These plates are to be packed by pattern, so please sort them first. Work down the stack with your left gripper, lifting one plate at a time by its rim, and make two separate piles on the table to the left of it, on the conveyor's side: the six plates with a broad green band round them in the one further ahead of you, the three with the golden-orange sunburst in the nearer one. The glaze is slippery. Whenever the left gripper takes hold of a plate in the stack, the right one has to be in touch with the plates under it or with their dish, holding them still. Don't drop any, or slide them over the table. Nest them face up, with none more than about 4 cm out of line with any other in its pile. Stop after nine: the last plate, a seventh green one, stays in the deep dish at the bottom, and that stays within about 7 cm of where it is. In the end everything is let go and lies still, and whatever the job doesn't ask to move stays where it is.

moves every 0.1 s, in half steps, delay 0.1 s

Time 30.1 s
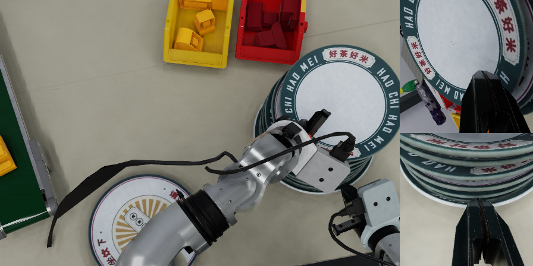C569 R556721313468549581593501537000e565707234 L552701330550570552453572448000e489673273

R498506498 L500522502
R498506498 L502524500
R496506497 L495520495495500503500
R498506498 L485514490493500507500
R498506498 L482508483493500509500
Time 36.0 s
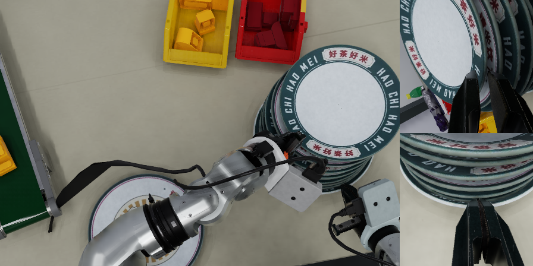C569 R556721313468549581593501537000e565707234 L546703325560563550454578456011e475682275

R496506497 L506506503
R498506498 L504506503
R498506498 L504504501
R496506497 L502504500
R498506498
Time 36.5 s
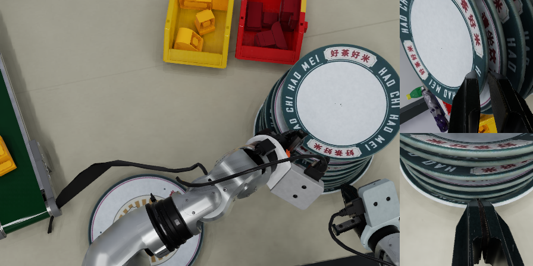C569 R556721313468549581593501537000e565707234 L547703326559563550454578456011e476681275

R498506498
R496506497
R498506498
R498506498
R496506497
R498506498
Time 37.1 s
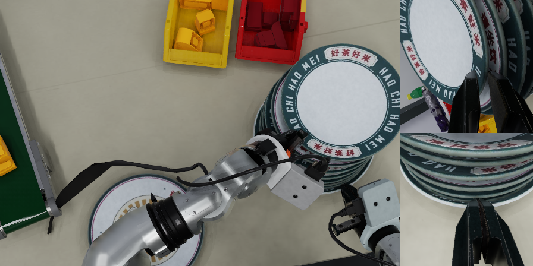C569 R556721313468549581593501537000e565707234 L547703326559563550454577457011e476681275

R498506498
R496506497
R498506498
R498506498
R496506497 L498502498
R498506498 L499502496
R498506498 L499504496
R496506497 L498504498
R498506498 L498504502
R498506498 L499506504
R496506497 L501508506
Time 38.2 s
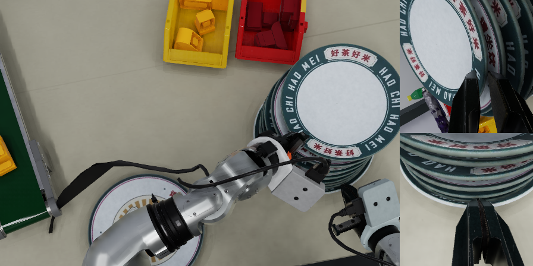C569 R556721313468549581593501537000e565707234 L548703325560563550454578457011e477681275

R498506498 L501508506
R498506498 L501506506
R496506497 L499506506
R498506498 L499506504
R498506498 L498504502
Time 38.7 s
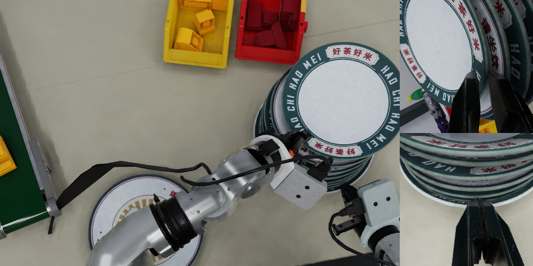C569 R556721313468549581593501537000e565707234 L549704326560563550454578457011e478681275

R496506497 L498504502
R498506498 L498504500
R498506498 L498504500
R496506497 L496504499
R498506498 L498504500
R498506498 L498504500
R498506498 L498504500
R498506498 L498504500
R498506498 L498502500
R498506498
R498506498
R498506498 L498502502500500500490
R498506498 L498502500500500500490
R498506498 L500500500502500498494
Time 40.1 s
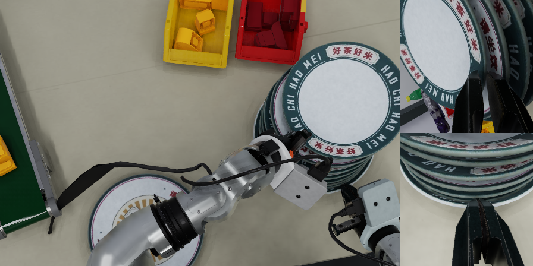C569 R556721313468549581593501537000e565707234 L548705326560563550454578457007e478682275

R498506498 L500500500500500498494
R498506498 L500500500500500500494
R498506498 L498496500502500498494
R498506498 L496494497
R496506497 L491488493505500495494
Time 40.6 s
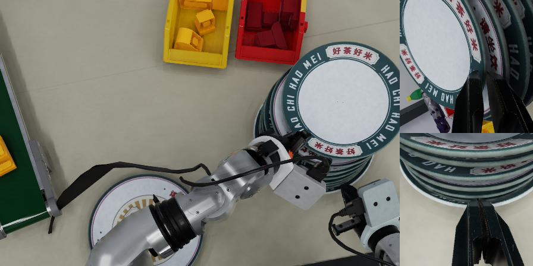C569 R556721313468549581593501537000e565707234 L548705326560562550455578457007e476682275

R498506498 L487484490507500493494
R498506498 L484482488507500491494
R496506497 L484480486509500491494
R498506498 L484480486509500491494
R498506498 L484478486509500491495
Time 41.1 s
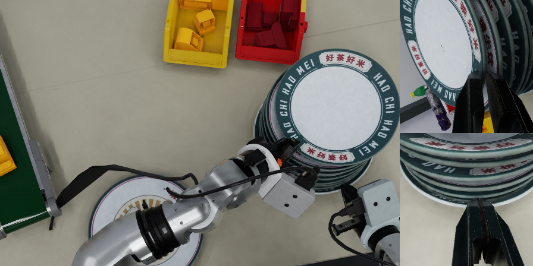C569 R556721313468549581593501537000e565707234 L544703323563558552458582460006e471686274

R496506497 L485480488507500493495
R498506498 L490480486507500495495
R498506498 L495482491507500495495
R496506497 L497482494505500495495
R498506498 L500482498505502497495
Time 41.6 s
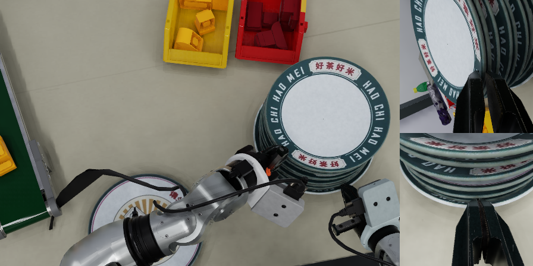C569 R556721313468549581593501537000e565707234 L541702320564556553460583461006e467688274

R498506498 L502484500505502497495
R496506497 L504484503505502497495
R498506498 L504484503505500497495
R498506498 L504484503
R496506497 L504484503505500497495
R498506498 L504484501505502497495
R496506497 L504484501
R496506497 L504486503
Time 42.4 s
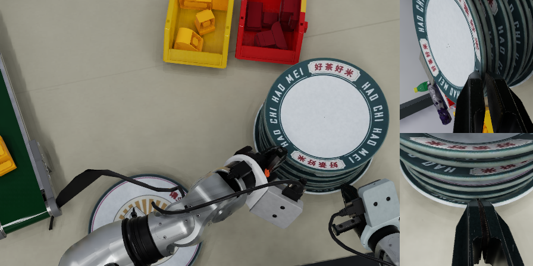C569 R556721313468549581593501537000e565707234 L541701320564555553460583461006e466688274

R498506498 L502492502
R496506497 L502494502
R496506497 L502496502
R498506498 L500496502
R498506498
R496506497
R498506498
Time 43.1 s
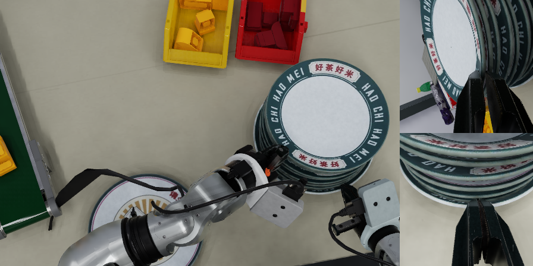C569 R556721313468549581593501537000e565707234 L541700320565554554460584463006e466688274

R496506497 L496498497
R496506497 L491496493
R496506497 L487494488
R496506497 L486498486
R496506497 L489500488
R498506498 L493500491
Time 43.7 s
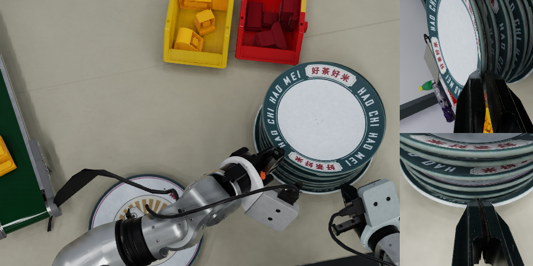C569 R556721313468549581593501537000e565707234 L539699319565554554460584464005e464688273

R498506498 L495502493498498500514
R496506497 L497502495498498500512
R496506497 L496506497498498500509
R498506498 L496512497
R498506498 L496514497
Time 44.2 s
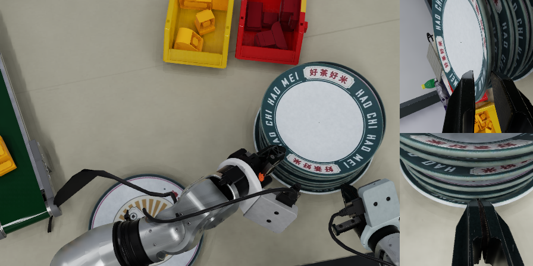C569 R556721313468549581593501537000e565707234 L539697318565552555462586465017e464688273

R496506497 L496514497494500503500
R498506498 L496512497
R496506497 L498510498
R496506497 L500506498
R498506498 L500506500
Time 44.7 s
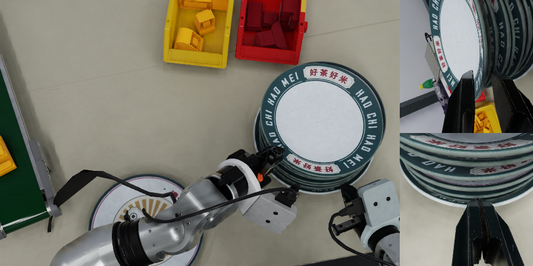C569 R556721313468549581593501537000e565707234 L539698318564553555461585463017e464688273

R498506498
R496506497
R498506498
R496506497
R496506497
R496506497
R496506497
R498506498
R498506498
R498506498 L504502503507500493500
R498506498 L509502505512500487500
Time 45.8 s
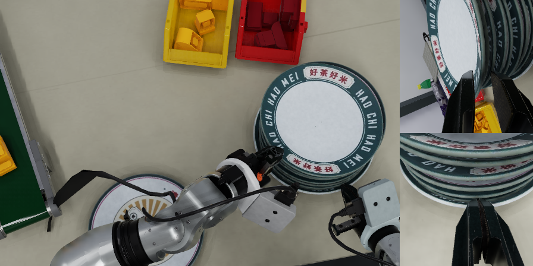C569 R556721313468549581593501537000e565707234 L538699318565554554462584462017e464689273

R498506498 L511502508512500489500
R498506498 L511498510509500495500
R498506498 L509502509
R498506498 L507502509
R498506498 L505498505502500500484
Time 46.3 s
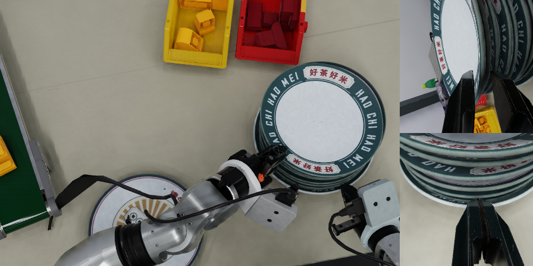C569 R556721313468549581593501537000e565707234 L540700320567548556466588465017e464691272

R498506498 L504496503502500500484
R498506498 L500496500502500500494
R498506498 L500496500502500500494
R498506498 L502496500502502500494
R498506498 L500484498
R498506498 L496470497
R498506498 L495460493
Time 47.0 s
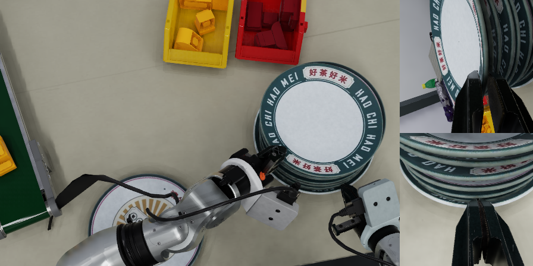C569 R556721313468549581593501537000e565707234 L540700320567549556465587465008e464690272

R498506498 L495452491
R498506498 L497454495505500495494
R498506498 L500460500507500495494
R498506498 L502470502507500495494
R498506498 L502474502507500493494
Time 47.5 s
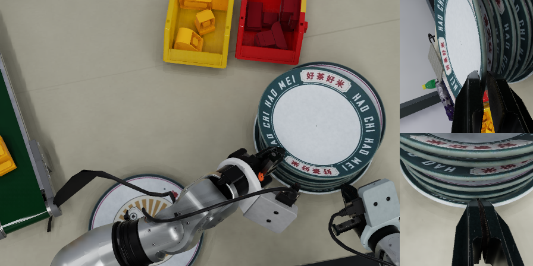C569 R556721313468549581593501537000e565707234 L539696318566551555463586465008e464688273

R498506498 L502476502505498493494
R498506498 L501478504505498493494
R498506498 L501480506505498495494
R498506498 L503480505507500495494
R498506498 L503482505505500495494
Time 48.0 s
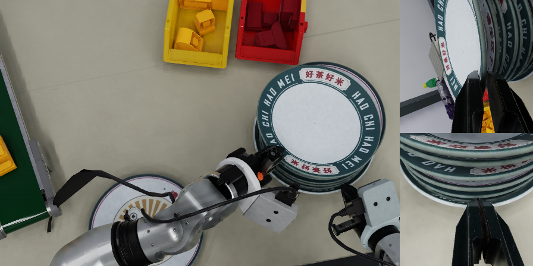C569 R556721313468549581593501537000e565707234 L539695318566550556464587465008e464688273

R498506498 L502486502
R498506498 L502492502
R498506498 L502496500
R498506498
R498506498
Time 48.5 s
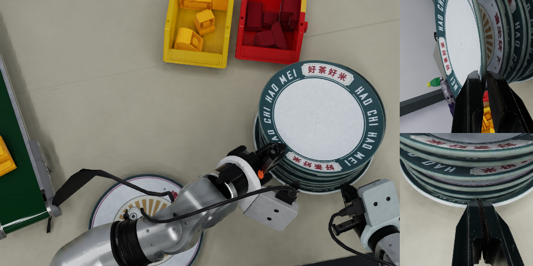C569 R556721313468549581593501537000e565707234 L539693319567548556466588466008e463688273

R498506498
R498506498
R498506498 L470488512502488500494
R498506498 L442474526502478498494
R498506498 L399468543503460496494
R498506498 L376472552503450496494
R498506498 L361494556500444498494
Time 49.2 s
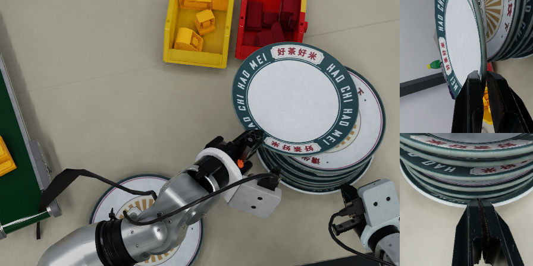C569 R556721313468549581593501537000e565707234 L524688327555546570474589463008e458687272

R498506498 L355510559500444498494
R498506498 L355522559500444500494
R496506497 L353524561500442500494
R498506498 L356530561502442500494
R496506497 L357538559500444500494
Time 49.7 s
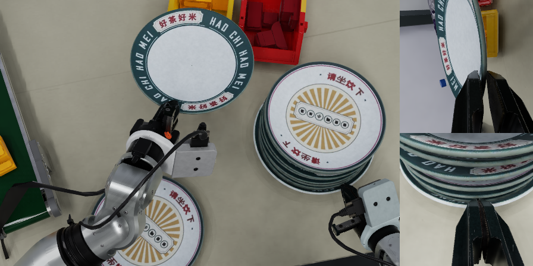C569 R556721313468549581593501537000e565707234 L492692342522546586492589455008e450689268

R496506497 L372558551500450502494
R498506498 L385572545500456502494
R496506497 L407588534500464502494
R496506497 L426592528502472502494
R498506498 L440592524502478502494
